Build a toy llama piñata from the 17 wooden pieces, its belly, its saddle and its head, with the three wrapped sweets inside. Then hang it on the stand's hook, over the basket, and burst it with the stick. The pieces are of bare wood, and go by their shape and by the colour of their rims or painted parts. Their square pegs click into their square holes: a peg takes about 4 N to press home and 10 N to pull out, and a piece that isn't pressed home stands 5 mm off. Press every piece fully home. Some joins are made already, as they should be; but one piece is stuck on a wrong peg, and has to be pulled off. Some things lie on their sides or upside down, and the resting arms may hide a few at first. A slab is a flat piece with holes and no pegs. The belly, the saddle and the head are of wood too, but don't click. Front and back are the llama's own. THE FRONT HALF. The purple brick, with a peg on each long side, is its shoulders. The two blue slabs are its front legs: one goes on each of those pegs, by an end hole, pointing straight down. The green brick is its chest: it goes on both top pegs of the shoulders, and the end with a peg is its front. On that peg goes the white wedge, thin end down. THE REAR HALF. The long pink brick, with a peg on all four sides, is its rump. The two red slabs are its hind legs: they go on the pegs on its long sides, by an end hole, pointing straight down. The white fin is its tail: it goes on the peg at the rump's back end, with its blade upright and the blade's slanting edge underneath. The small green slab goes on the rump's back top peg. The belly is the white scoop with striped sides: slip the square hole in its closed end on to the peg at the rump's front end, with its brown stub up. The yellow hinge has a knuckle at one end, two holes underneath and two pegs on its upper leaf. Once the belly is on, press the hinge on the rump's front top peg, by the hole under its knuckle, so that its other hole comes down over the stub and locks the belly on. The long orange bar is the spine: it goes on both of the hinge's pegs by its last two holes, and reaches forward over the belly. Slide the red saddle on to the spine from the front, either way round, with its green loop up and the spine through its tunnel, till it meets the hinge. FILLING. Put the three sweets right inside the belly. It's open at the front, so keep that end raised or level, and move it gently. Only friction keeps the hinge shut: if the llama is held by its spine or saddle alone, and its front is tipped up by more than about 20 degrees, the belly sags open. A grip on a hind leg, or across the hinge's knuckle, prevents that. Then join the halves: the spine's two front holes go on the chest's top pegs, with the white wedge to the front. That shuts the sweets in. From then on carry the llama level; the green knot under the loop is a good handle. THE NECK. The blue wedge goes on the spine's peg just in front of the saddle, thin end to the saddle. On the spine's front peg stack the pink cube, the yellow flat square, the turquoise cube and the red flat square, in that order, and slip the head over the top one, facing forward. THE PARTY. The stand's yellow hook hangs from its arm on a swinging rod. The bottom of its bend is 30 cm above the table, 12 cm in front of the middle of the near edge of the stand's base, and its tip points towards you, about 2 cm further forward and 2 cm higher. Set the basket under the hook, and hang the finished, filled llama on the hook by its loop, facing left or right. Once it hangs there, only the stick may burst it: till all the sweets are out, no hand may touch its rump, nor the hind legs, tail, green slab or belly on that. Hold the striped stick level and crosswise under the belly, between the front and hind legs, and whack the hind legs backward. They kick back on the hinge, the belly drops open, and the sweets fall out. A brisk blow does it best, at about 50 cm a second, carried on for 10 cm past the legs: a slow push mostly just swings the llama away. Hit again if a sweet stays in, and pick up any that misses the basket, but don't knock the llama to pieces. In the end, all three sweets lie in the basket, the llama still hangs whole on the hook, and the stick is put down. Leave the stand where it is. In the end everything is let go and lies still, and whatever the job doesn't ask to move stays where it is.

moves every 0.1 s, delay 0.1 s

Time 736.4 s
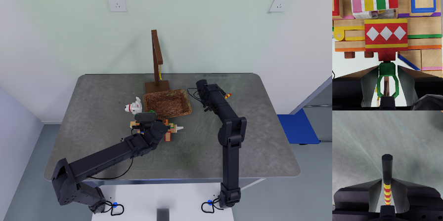C556 R569714399540587527445499584014 L480678356498542591400497499028

L497493502502498499490
L497495501
L497495501
L497496501
L498496501
L498496501
L497496501
L498496501
L498496501
L498496501
L498496501
L498496501
L497497501
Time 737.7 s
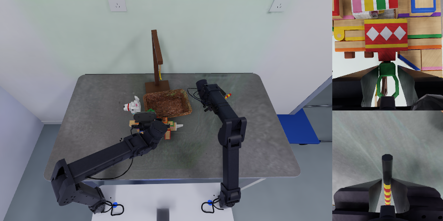C556 R569714399540587527445499584014 L480676357498541591400498498028

L497498501
L498499501
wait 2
R494494493500496500490
R489488487500491501490
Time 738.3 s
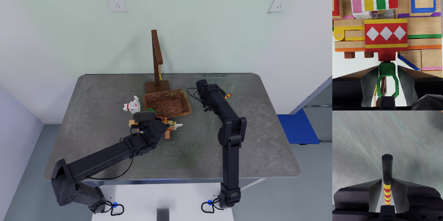C556 R569713399540587527445499583014 L479676357497540591400498497028

R483482480500487501490
R480482476499484502490
R484489482499487501490
R484491480499487501490 L501492500
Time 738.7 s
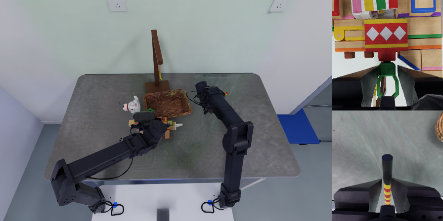C556 R564706391535587533433499574014 L479676357497540592400498497028

R484492474499485502490 L501485500
R485491477500487502490 L501486500
R485492478501486502490 L501484501
R485495472500485501490 L503479503
